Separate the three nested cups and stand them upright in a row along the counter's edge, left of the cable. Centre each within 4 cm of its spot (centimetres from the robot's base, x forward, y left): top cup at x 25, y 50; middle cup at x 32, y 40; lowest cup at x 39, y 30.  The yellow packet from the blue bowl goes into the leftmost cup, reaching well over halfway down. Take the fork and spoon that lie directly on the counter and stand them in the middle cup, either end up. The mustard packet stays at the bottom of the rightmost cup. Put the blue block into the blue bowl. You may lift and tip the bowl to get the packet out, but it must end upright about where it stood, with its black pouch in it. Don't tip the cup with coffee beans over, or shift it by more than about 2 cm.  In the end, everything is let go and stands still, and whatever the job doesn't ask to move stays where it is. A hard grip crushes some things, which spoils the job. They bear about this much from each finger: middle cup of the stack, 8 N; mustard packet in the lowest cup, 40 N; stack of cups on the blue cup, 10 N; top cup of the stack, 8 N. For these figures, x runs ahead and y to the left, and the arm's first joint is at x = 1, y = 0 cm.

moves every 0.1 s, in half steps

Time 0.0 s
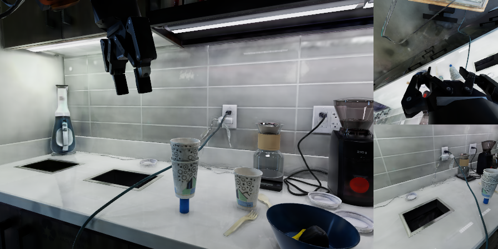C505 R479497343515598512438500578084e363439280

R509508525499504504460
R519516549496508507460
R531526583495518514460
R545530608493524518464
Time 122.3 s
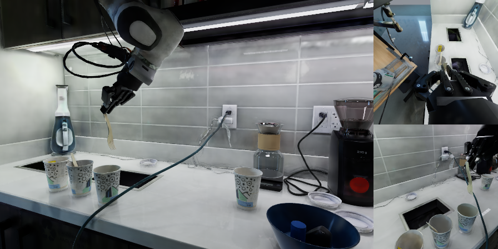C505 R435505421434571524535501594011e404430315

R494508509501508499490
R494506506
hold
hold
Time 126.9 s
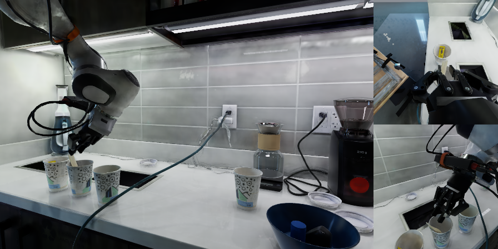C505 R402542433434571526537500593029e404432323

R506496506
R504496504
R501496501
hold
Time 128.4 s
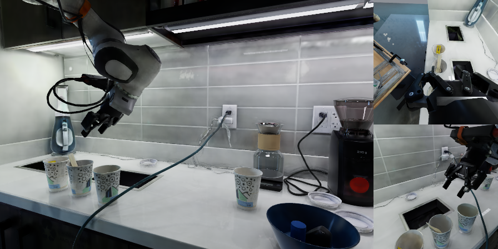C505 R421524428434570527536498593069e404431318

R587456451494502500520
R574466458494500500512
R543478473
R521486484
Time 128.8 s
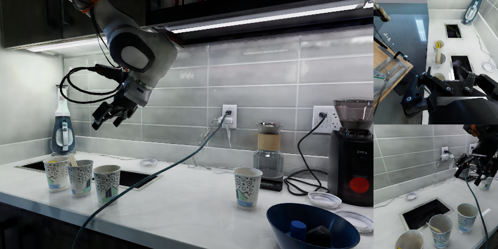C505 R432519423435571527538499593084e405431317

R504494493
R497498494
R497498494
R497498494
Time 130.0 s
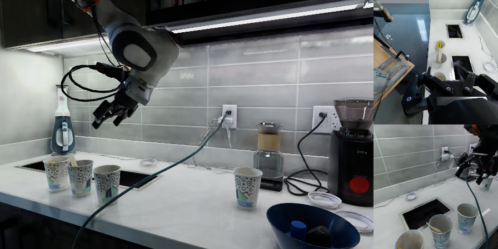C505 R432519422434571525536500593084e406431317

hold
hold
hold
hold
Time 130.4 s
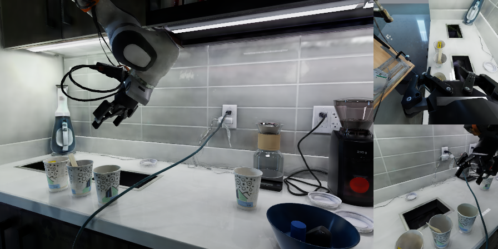C505 R432518422434571525536501593084e406431317

hold
hold
hold
hold
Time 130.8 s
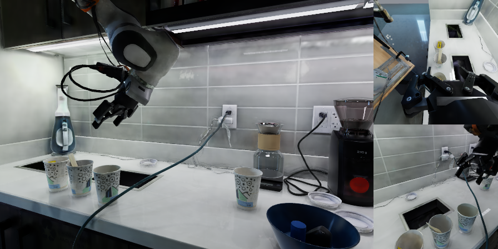C505 R432518422434571525536501593084e406431317

done
